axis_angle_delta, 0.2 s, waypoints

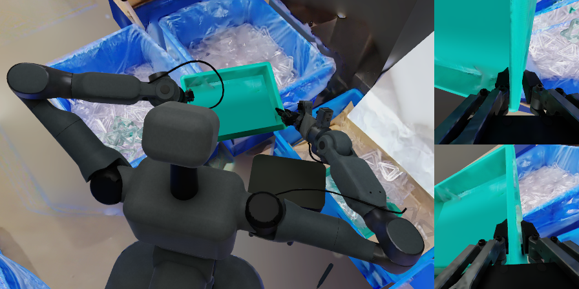R 488 -202 568, 66 63 -41, 50 -78 -38, 17. L 432 125 594, 59 -4 -81, -35 89 -30, 16. Camera -434 -190 1720, 53 13 -84, 23 -97 0

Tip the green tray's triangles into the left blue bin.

right position: -2.3 -2.9 -0.8; rotation: -0.15 0.46 -0.87 2.3; gripper: 0.0
left position: -1.2 -2.4 -0.9; rotation: 0.06 -0.23 0.97 1.5; gripper: 0.0
